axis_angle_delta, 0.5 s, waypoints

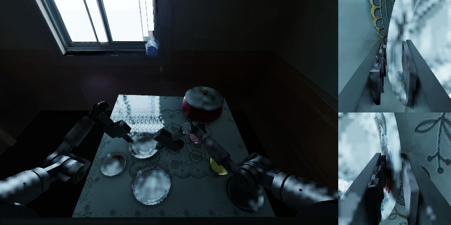R 572 66 42, 14 55 -82, -20 -80 -57, 13. L 620 251 42, -14 -56 -82, -20 -79 57, 13. Base. Camera 59 0 864, 71 -1 -70, 0 -100 0

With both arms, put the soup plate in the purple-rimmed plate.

right position: 0.0 0.0 0.8; rotation: 0.88 -0.19 -0.43 0.2; gripper: 0.0
left position: 0.0 0.0 1.0; rotation: -0.42 -0.48 -0.77 0.3; gripper: 0.0
base: 0.0 0.0 0.0
